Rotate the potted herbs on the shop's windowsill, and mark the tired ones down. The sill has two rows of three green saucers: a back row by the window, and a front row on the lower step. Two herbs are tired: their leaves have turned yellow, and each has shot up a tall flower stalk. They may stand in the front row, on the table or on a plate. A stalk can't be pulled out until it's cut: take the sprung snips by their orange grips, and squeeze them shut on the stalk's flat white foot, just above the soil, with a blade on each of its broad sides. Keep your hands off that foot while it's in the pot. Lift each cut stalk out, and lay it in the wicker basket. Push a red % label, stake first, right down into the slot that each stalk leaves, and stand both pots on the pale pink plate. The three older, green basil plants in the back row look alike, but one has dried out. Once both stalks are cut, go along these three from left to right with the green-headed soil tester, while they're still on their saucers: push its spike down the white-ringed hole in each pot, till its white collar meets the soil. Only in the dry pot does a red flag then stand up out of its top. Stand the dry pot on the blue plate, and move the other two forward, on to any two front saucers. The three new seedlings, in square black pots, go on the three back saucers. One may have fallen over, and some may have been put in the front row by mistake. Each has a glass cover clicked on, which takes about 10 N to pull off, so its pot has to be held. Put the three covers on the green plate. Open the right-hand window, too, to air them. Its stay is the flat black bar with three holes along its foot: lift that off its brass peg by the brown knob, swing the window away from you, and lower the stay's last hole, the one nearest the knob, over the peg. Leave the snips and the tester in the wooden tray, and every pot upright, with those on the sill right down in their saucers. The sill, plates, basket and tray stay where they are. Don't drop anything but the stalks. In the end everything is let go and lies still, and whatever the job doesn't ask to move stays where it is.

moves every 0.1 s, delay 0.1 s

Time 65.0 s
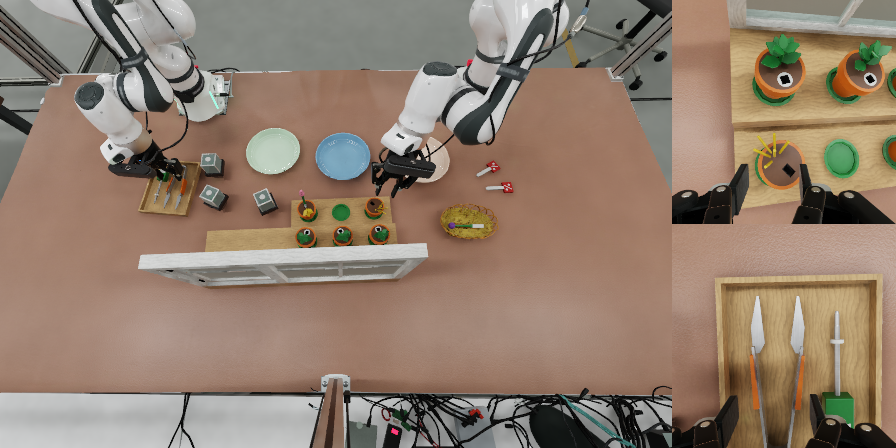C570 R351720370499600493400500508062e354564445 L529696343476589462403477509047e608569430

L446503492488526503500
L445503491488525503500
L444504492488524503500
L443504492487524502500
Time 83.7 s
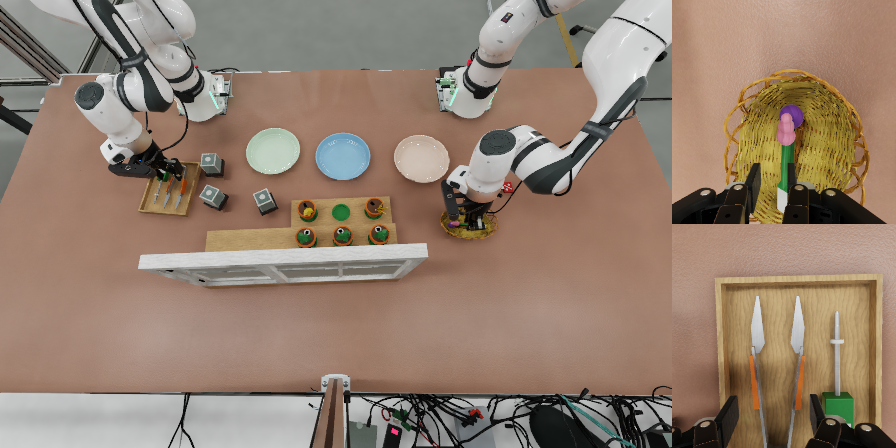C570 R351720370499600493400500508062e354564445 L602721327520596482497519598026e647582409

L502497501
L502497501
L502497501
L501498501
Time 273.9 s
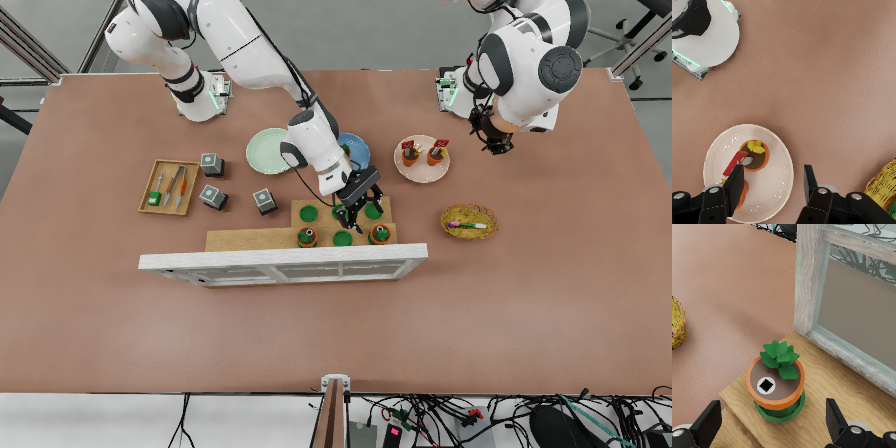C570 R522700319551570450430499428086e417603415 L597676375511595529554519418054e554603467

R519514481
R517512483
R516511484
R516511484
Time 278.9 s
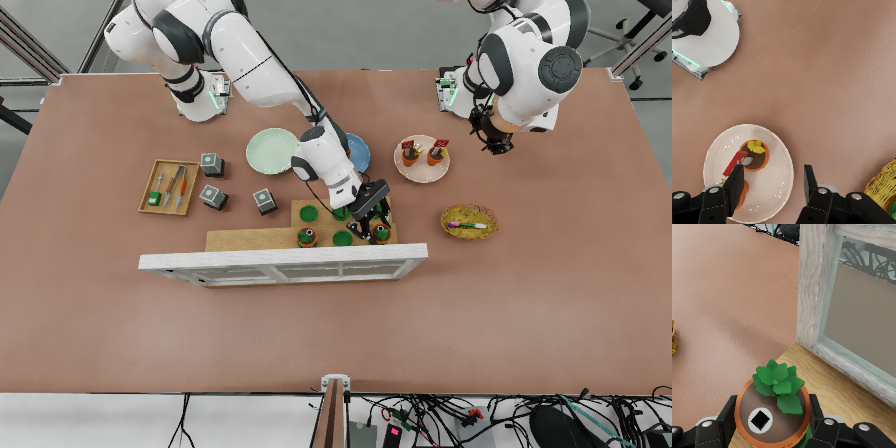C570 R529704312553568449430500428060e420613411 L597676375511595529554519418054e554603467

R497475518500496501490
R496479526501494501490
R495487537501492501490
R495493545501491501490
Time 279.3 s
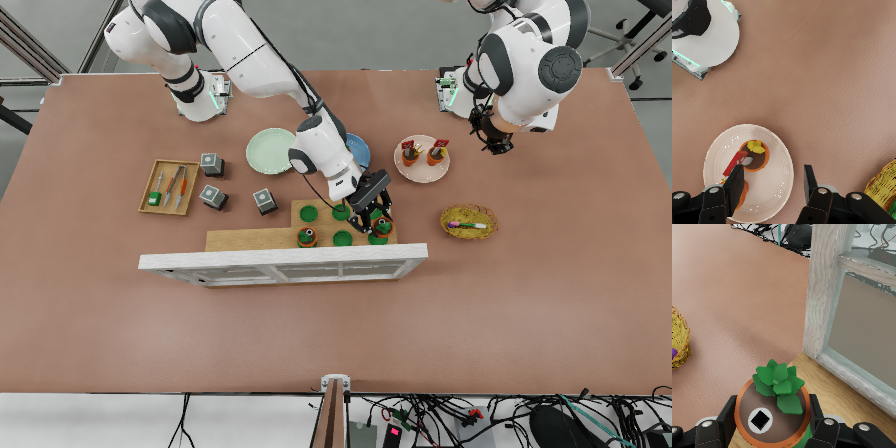C570 R529697316555567450432500426060e418607413 L597676375511595529554519418054e554603467

R494502548500490501490
R493508548499489501490
R493517543499489501490
R493521536499489501490
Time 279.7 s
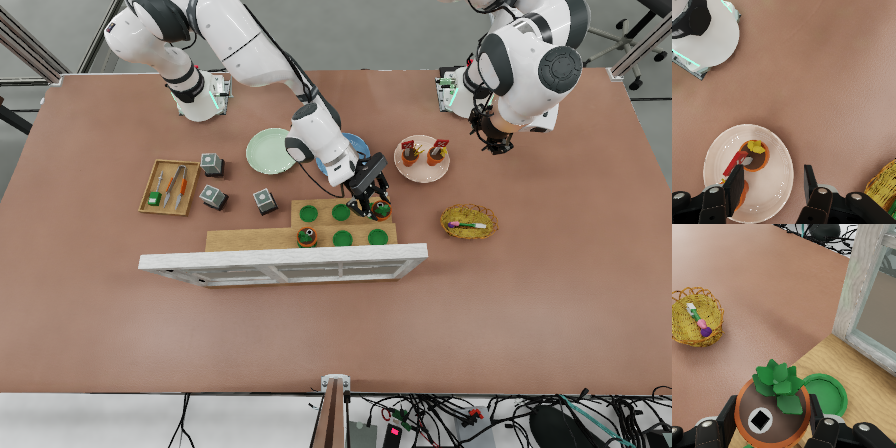C570 R529699330558568455438501421060e416602415 L597676375511595529554519418054e554603467

R494516523499492500490
R496515512498493500490
R498514505498493499490
R500515503498493499490
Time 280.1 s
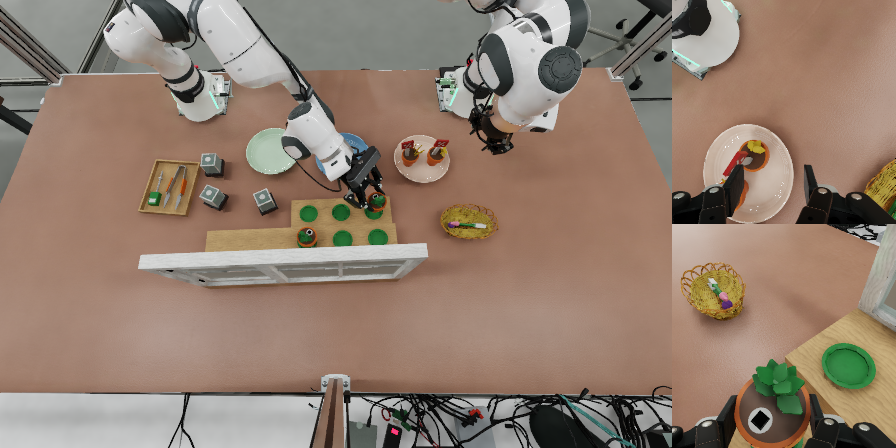C570 R527706339560569460444501417060e415601414 L597676375511595529554519418054e554603467

R502515500498494499490
R503511497498496499490
R504509496497496498490
R506507496497497498490
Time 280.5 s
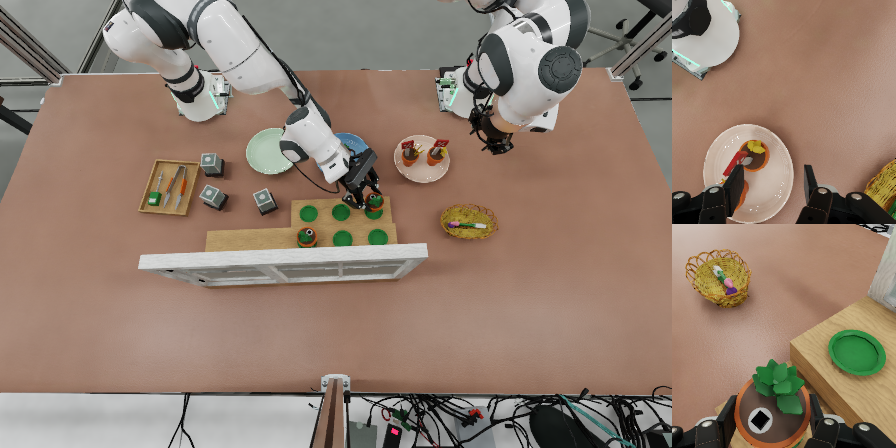C570 R526711341561570462447501415060e415603412 L597676375511595529554519418054e554603467

R506507495498497498490
R506508494498497498490
R506508494498497498490
R507508493497497498490
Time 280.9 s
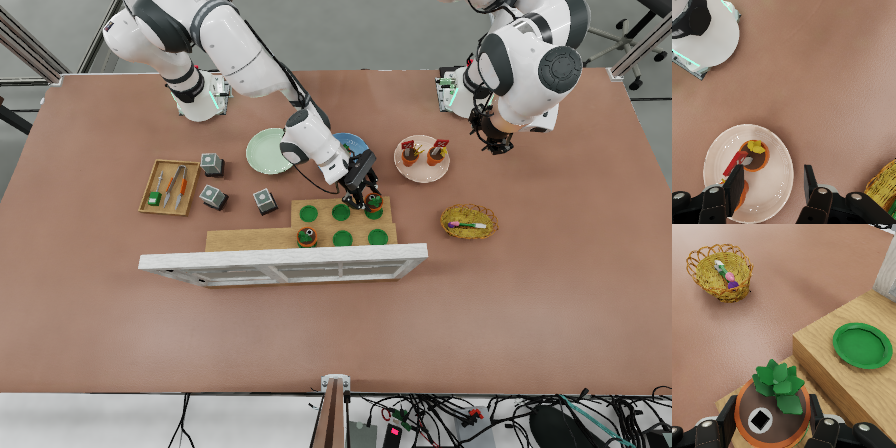C570 R526713342561570463447501415060e416604412 L597676375511595529554519418054e554603467

R507505492497497498490
R508502492497498498490
R508499491497498498490
R508498491497498498490
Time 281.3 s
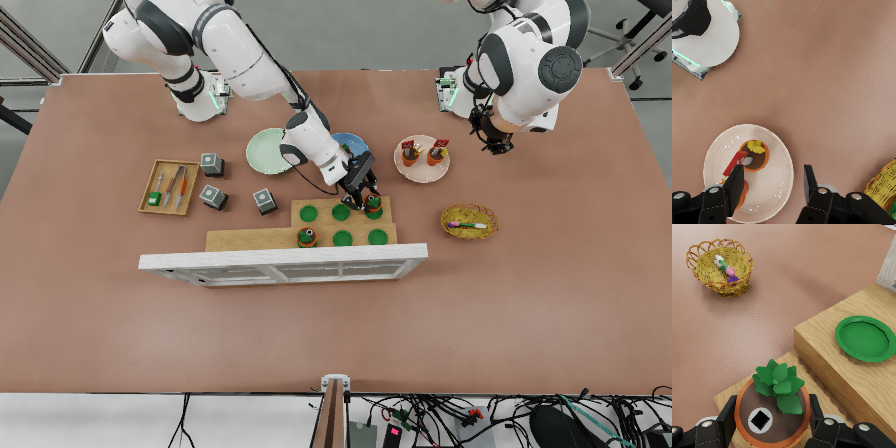C570 R525715342561570463448501415060e416605411 L597676375511595529554519418054e554603467

R508498491497498498490
R508498491498498498490
R508499491
R506500492
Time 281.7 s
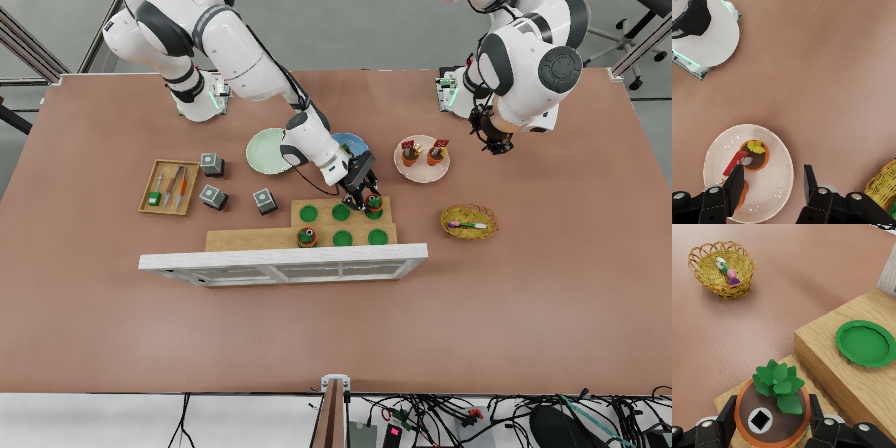C570 R526715342562569463449500414060e416606410 L597676375511595529554519418054e554603467

R504501495
R502501498
R501500502
R501499503
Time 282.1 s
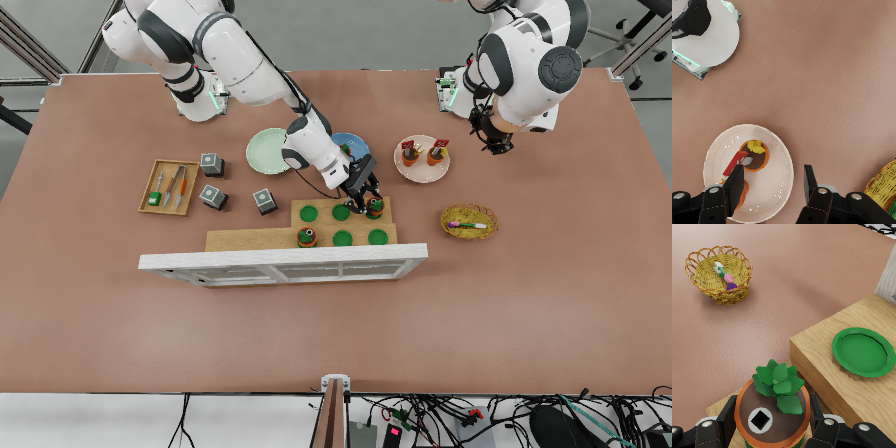C570 R527715339563568463449500414060e416608409 L597676375511595529554519418054e554603467

R500499502
R499499501
R498499501
R498499501
R498499501
R498499501
R498499501
R498499501
R498499501
R498499501
R498499501
R498499501
R498499501
R498502501
R498505501
R498507501
R498510501
R499509501
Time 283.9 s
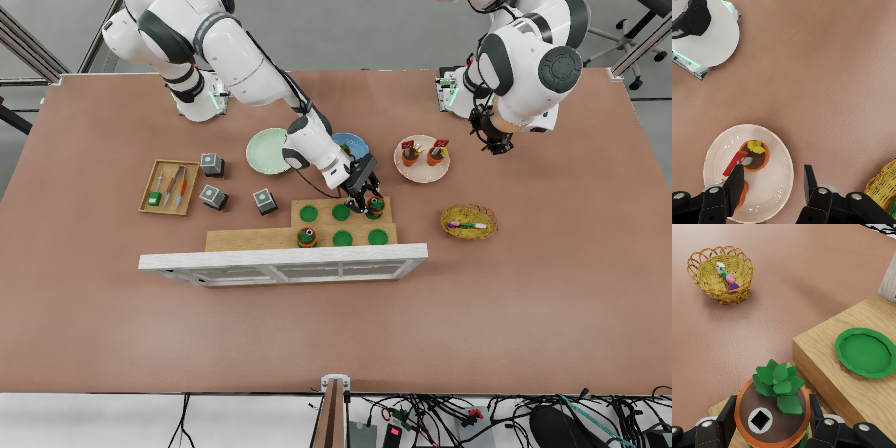C570 R528715340564568463449501414060e416608409 L597676375511595529554519418054e554603467

R499509500
R500508500
R500507499
R500507499
R500507499
R501506500499500500526
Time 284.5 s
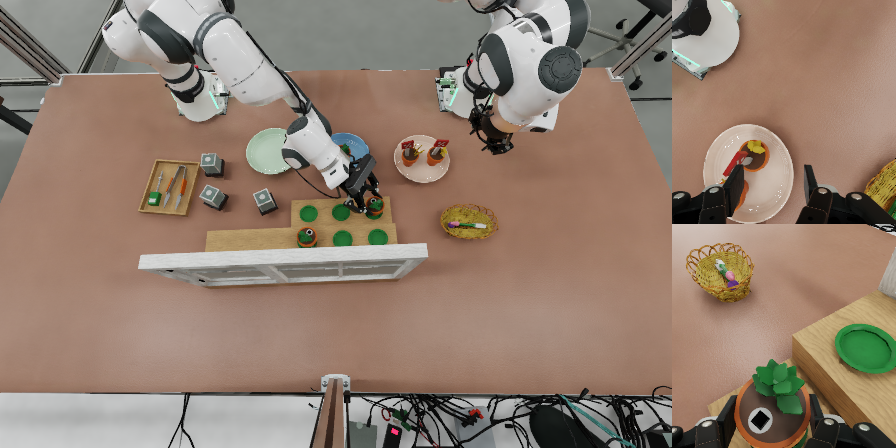C570 R527716340563568463449501414060e416608408 L597676375511595529554519418054e554603467

R502505500499500500526
R503502500499500500526
R503502500500500500515
R502501499
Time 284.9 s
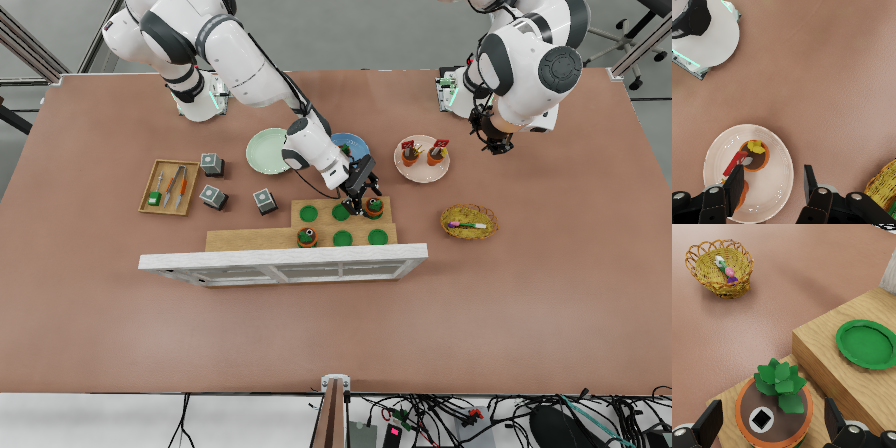C570 R527717340563568463450500414085e416609409 L597676375511595529554519418054e554603467

R502500498
R502500497
R502500497
R501501498
hold
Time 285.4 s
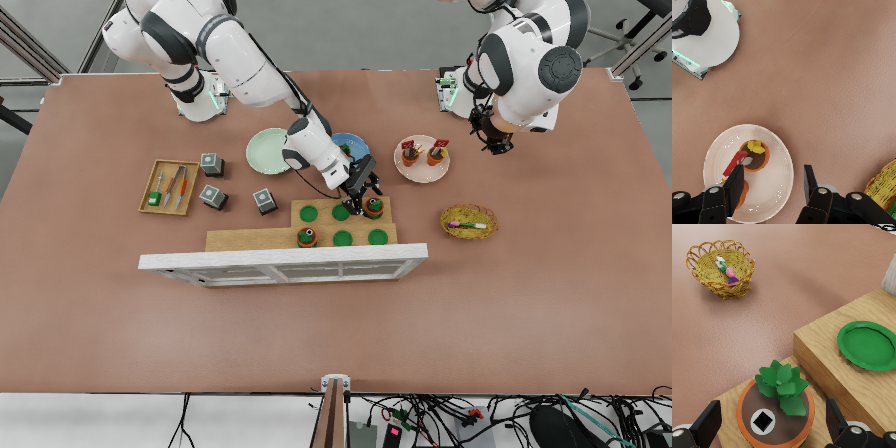C570 R527717340563568463450500414086e417609409 L597676375511595529554519418054e554603467

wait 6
R495495503
R490490506
R485484509
R480478513
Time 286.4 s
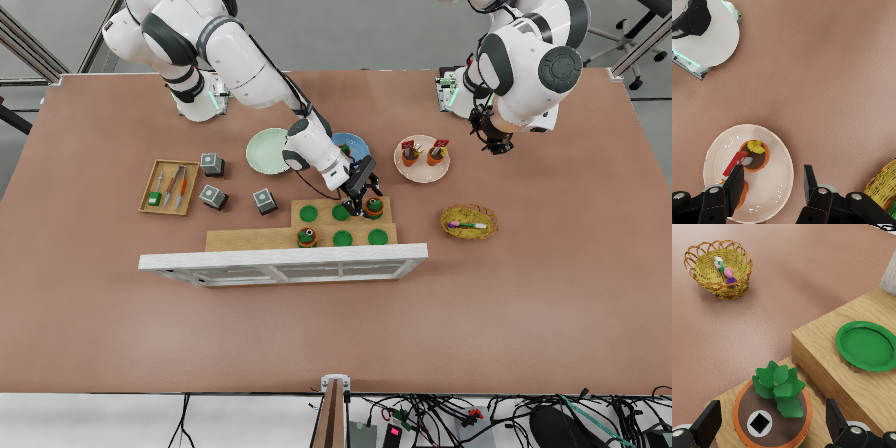C570 R527717340563568463450500414086e416609409 L597676375511595529554519418054e554603467

R471471519
R463465523
R452454515503506503500
R443445505505511505500
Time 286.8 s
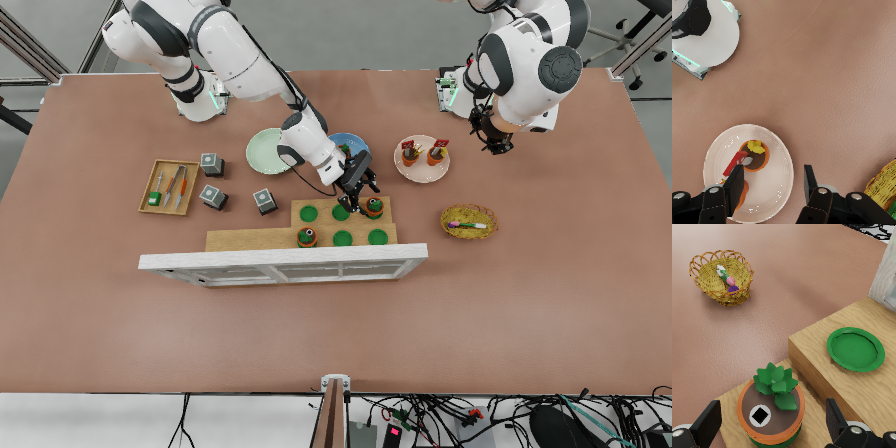C570 R523711341564567462449500414086e413603410 L597676375511595529554519418054e554603467

R434443493507515507500
R427445486508518508500
R430458487508517507500
R435471490507515506500
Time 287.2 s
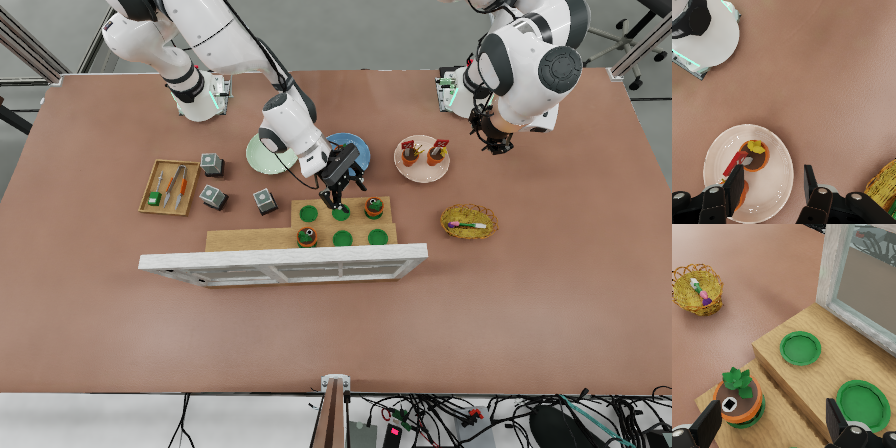C570 R509696334555571457438500422086e405589417 L597676375511595529554519418054e554603467

R442482494507514505500
R456491499506511504500
R459496498506510504500
R458498496506511503500
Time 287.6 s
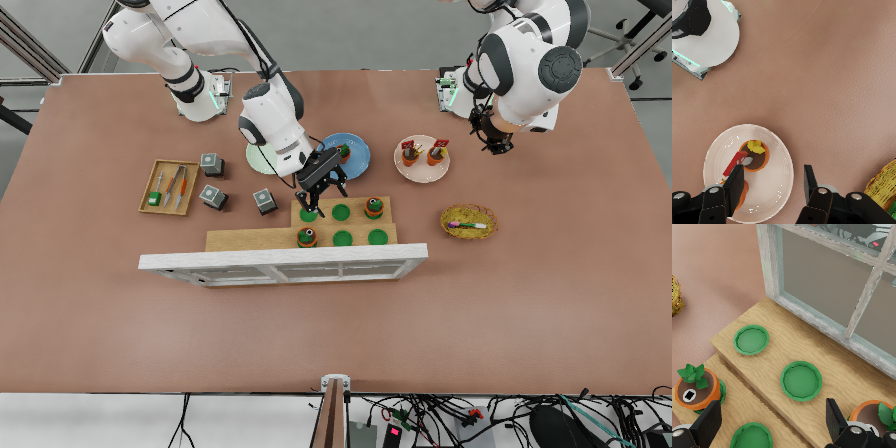C570 R494690327545576454429500430086e398581421 L597676375511595529554519418054e554603467

R453498492506512504500
R459497495505510503500
R462499498505509502500
R466501501505509502500
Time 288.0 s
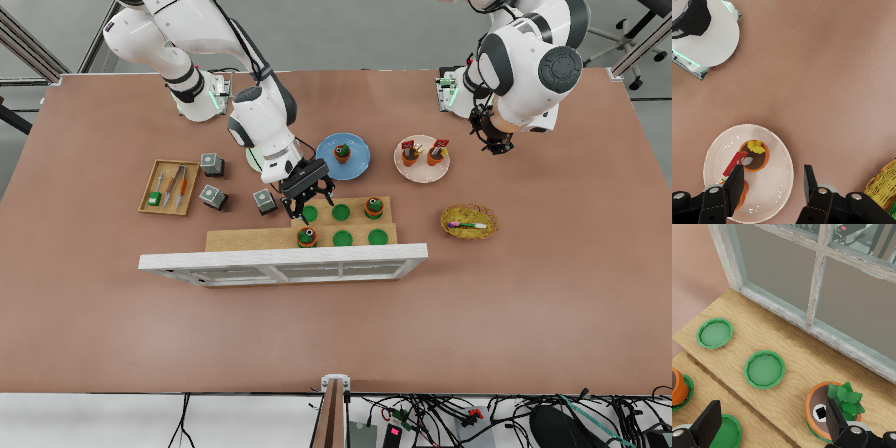C570 R483690321538579452422499437086e397580422 L597676375511595529554519418054e554603467

R468503502505508502500
R471503502504507502500
R476502504504506501500
R479501506504506500500
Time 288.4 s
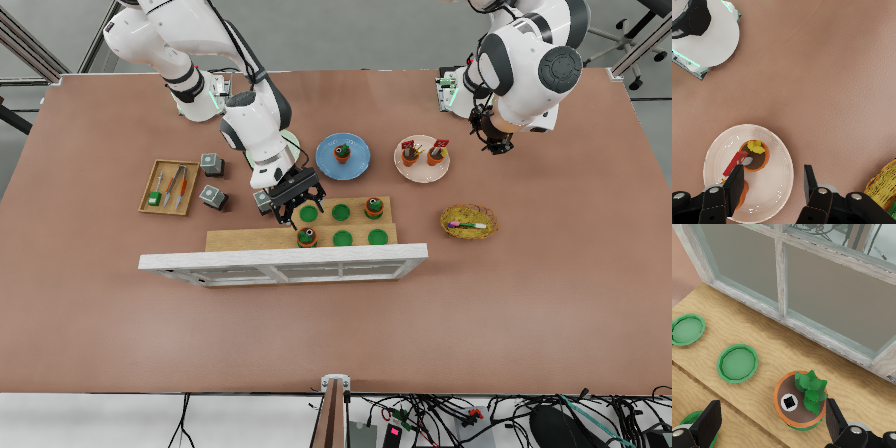C570 R476692318533581452418499442086e396580422 L597676375511595529554519418054e554603467

R482500507504505500500
R484500508503505500500
R485500507503504500500
R485500507503504500500
